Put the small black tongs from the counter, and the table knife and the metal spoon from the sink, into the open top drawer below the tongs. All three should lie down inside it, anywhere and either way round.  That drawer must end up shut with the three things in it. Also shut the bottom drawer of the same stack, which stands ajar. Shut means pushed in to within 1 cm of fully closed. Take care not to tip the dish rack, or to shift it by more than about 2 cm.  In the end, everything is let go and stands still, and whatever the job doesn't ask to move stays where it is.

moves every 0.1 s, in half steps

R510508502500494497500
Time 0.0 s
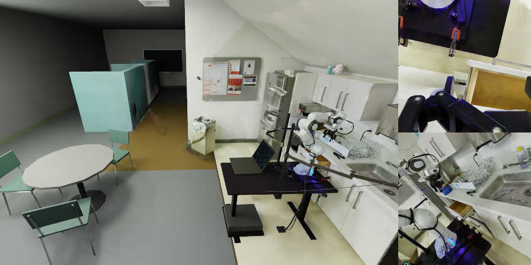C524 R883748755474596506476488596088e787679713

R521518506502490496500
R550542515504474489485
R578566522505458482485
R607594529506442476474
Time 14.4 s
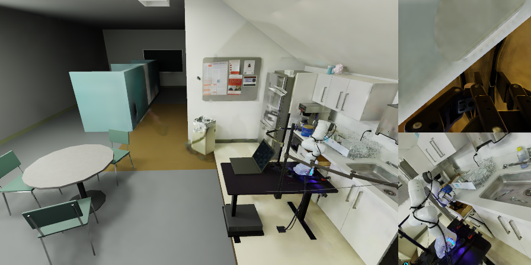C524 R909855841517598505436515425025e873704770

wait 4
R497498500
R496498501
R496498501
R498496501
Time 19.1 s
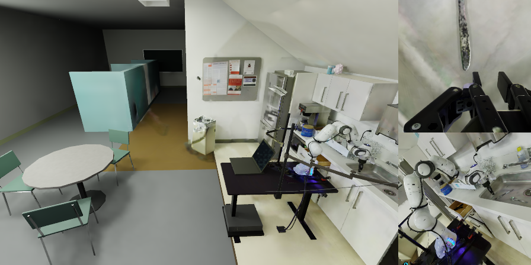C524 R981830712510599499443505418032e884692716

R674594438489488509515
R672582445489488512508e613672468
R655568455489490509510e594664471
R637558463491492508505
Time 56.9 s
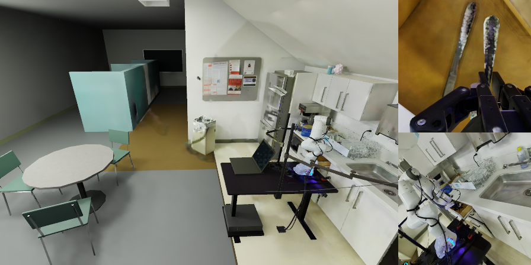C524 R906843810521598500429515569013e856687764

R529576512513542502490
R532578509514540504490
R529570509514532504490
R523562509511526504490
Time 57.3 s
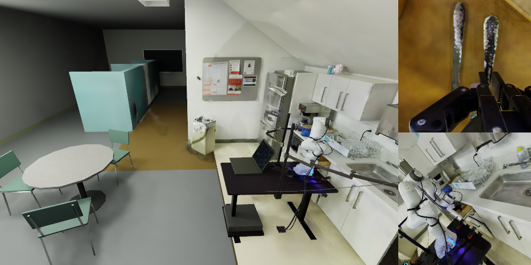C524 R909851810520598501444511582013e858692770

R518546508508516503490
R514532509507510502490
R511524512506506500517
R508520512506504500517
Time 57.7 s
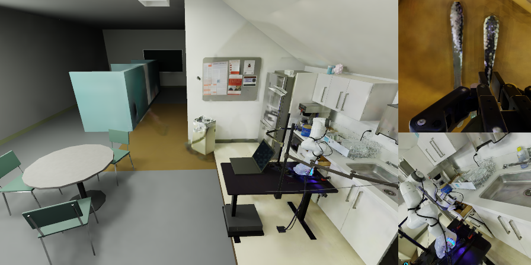C524 R910854810520598501448510585017e860695772

R506518510504502502517
R505520509504502502508
R504518507
R501516504
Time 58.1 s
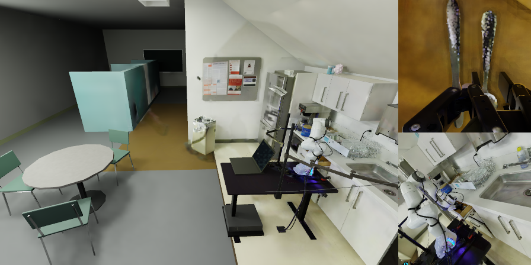C524 R911855811520598502449509586030e860696773

R500510503
hold
hold
R500494500
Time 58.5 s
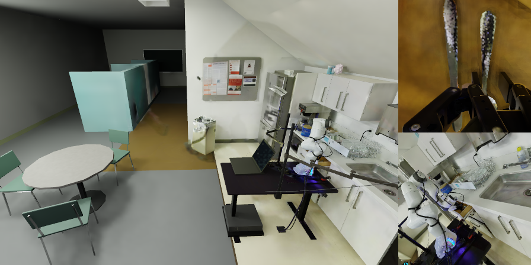C524 R911857811519598502449508586030e861698774

R500494500
R499494498
R499494498
R499494498
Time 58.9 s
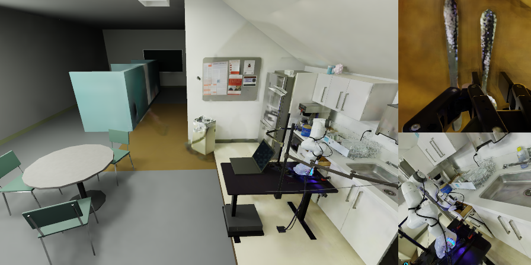C524 R911857812520598503448508585030e861698773

R499494498
R499496498
R499496498
R497496497
R499498496
R498498494
R498498494
R496500495
R497500497
hold
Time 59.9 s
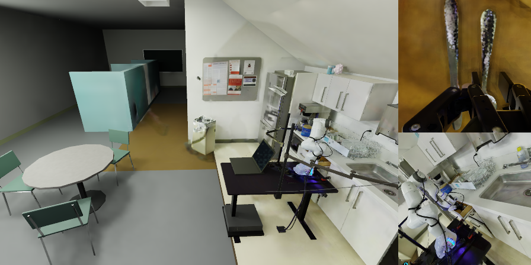C524 R911856811519598503448508585030e861697773

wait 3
R497486500
R493474498
R486436499
R479402497
R469368498
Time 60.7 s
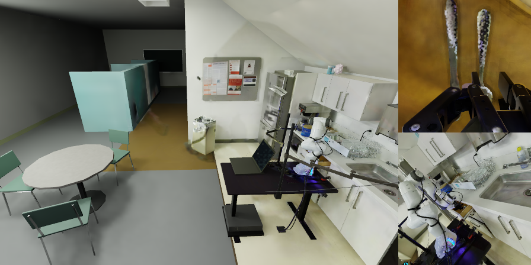C524 R910849812520598502448508585030e858691768

R461346494
R436340497502502496488
R415342497501504492488
R377376509501506486482
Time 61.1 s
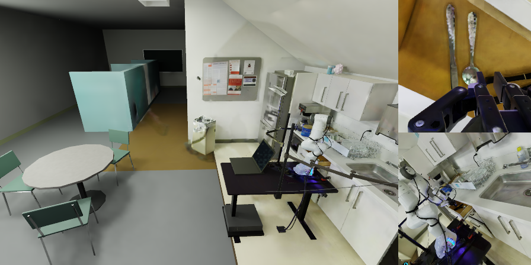C524 R902827814522598502449510585017e848678753

R350406519503508482491
R336462531504508480492
R337506538503510482500
R357562545503510482500
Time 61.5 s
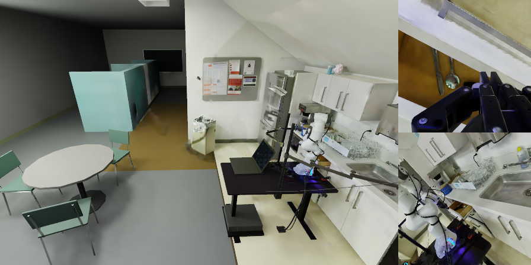C524 R877820818530595502451514586009e837672744

R379600553501510480500
R421634553503510479494
R458658555503512476494
R491656553503510479494
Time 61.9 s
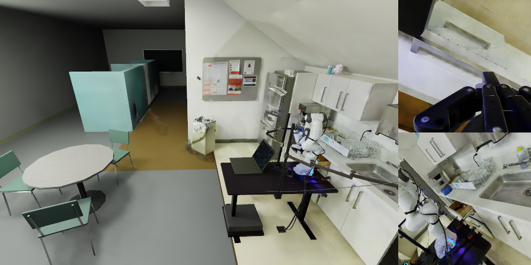C524 R862834821540592501456518588002e834678758

R509646550503508482500
R518614545504506486500
R520586538504504489500
R518554532503502492500
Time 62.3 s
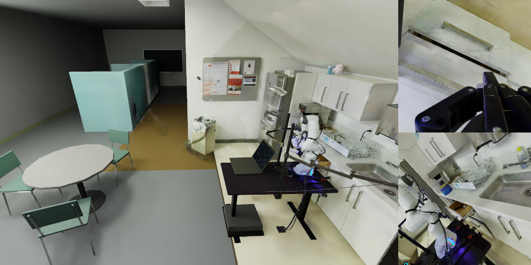C524 R863849824545589499460521589000e834688774

R512532526505500493500
R508520522505500496499
R507516518505500496499
R506514516
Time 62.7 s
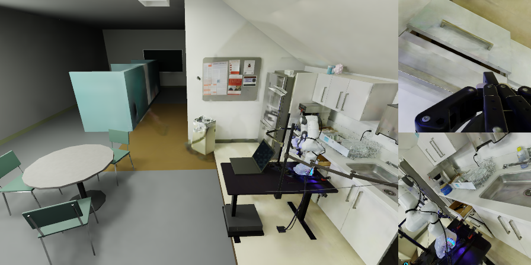C524 R863850826546589499460521589000e833690776

R506516513
R504516510
R501514507
R500510506
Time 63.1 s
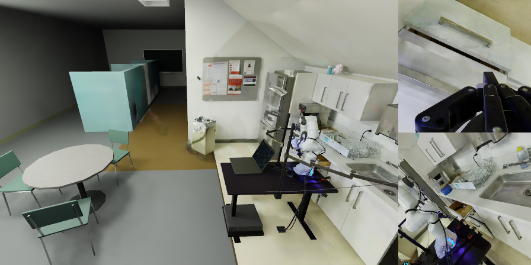C524 R864852827548588500461521590000e832692778

R498504504
hold
hold
R497498500
R496498498
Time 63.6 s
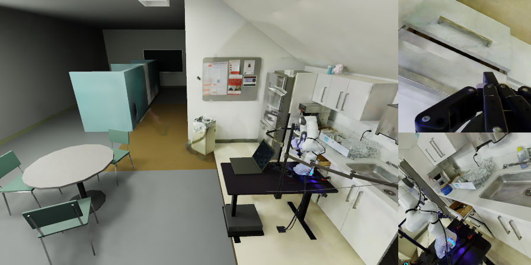C524 R864852828548588501461521590000e832692778

R496498498
R497498497
R500496497
R500496497
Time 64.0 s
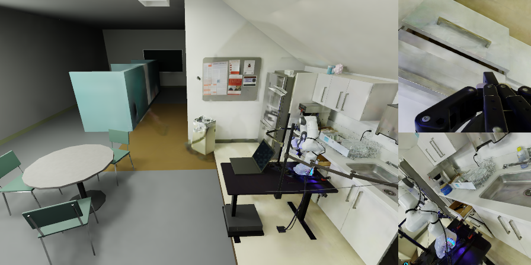C524 R864852828547588501461520590000e832692778

R500496497
R499496496
R499496496
R513496497
R527496498
R560496498
R585498500
R605498504
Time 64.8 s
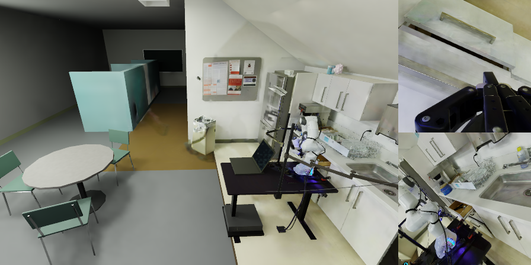C524 R871852827546589501461519590000e835692778

R614500509
R633500509
R647500510498498494499
R650500510496498493499
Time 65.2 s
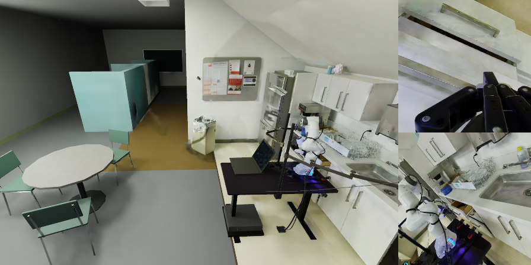C524 R885852827544590502461518590000e842694778

R650500510496498493499
R644502513498498494499
R639502514498498494499
R619504515498496494499
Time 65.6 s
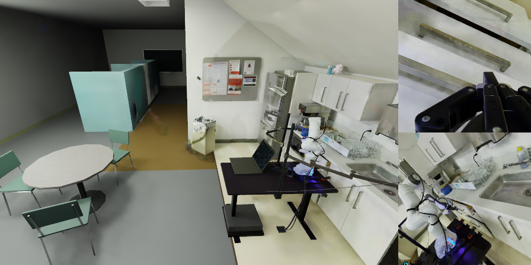C524 R902851827545590501461518590000e849696778

R603504514498496494499
R584504514498498494499
R571506515
R561508516
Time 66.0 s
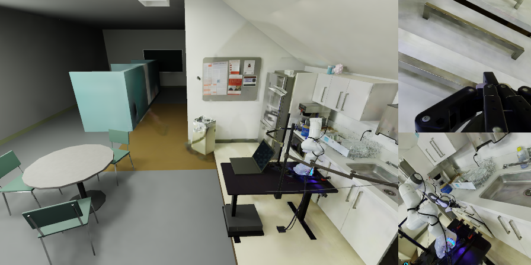C524 R912850827546589501461519590000e853698778

R556510515
R544510514
R534510515
R526510515
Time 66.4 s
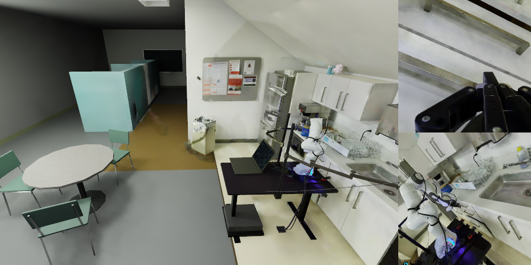C524 R916850827546589501461519590000e855699778

R522510513
R520510514
R520510514
R519510513
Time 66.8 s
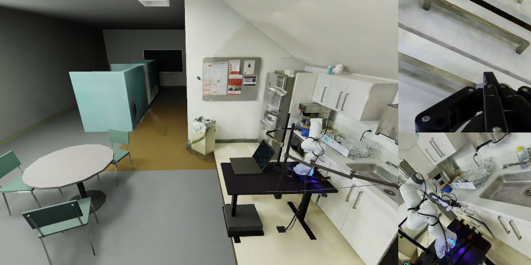C524 R917851828546589501461519590000e855700779

R515508508
R514506504
R511500501
R508496501
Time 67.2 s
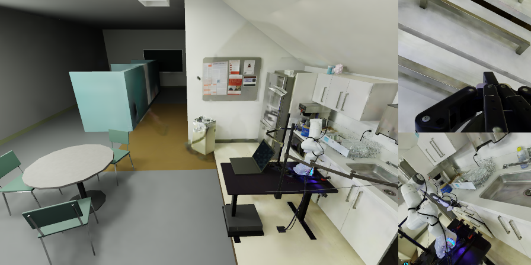C524 R918853829546589501460520590000e856702780

R507492499
R506490498
R506490498
R506490498
R506490498
R506490498
R506490498
R506490498
R496494495496494495499
R486498493491490492499
R461518489477474483499
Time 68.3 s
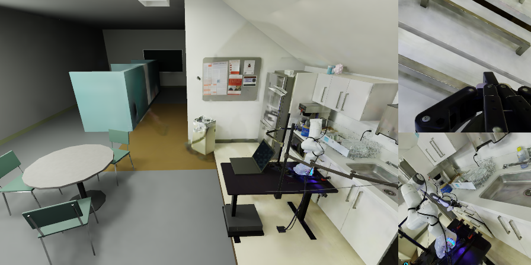C524 R918853829547588500458522588000e855702781

R436538487465460472499
R425586499473452481499
R424626510483448493499
R446658518495450504499
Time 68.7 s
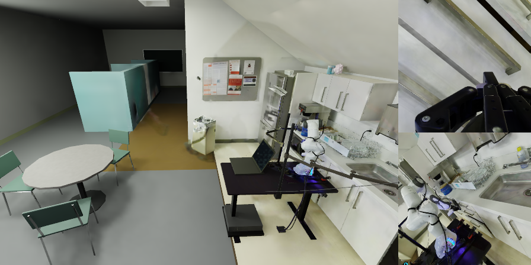C524 R910863830556583502441538572000e851709787

R466674519501454513499
R472686522503466516499
R469690525507476518499
R464690526510486518499
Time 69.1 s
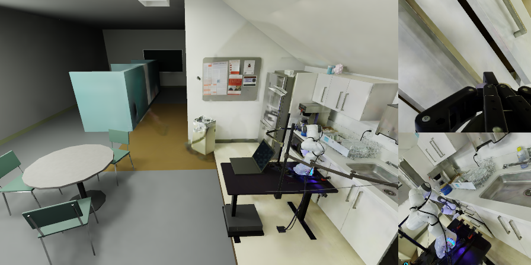C524 R910886832552585512428536559000e857729793

R464688526512492514499
R464686526513494512499
R463686527514494509499
R463682516515494511499
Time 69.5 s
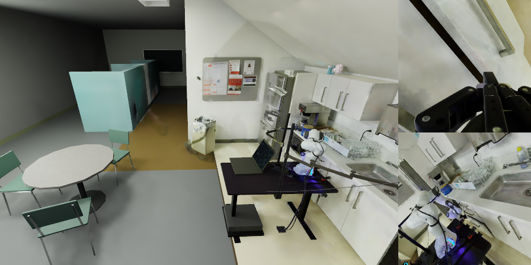C524 R908911834549586518424532557000e866751792

R463680503515494511499
R465658472511500509499
R466638445507504508499
R464606420504508507499
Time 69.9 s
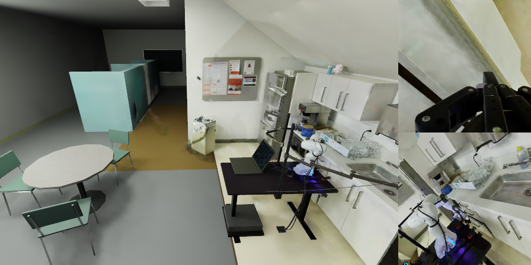C524 R907933828547586520423529557000e871771786

R462580408501508507499
R462558408501508507499
R462544414501508507499
R461528433502506506499
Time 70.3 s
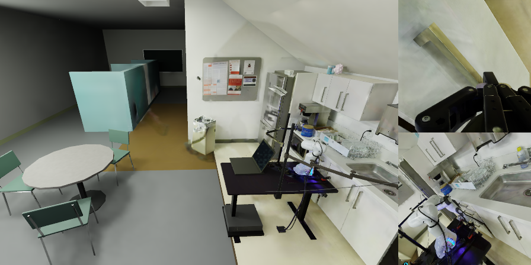C524 R907943814548586517425530559000e874778781

R459518450502504506499e502500499
R459508475502502506499e495494507
R460500490502502506499
R462496496502502506499
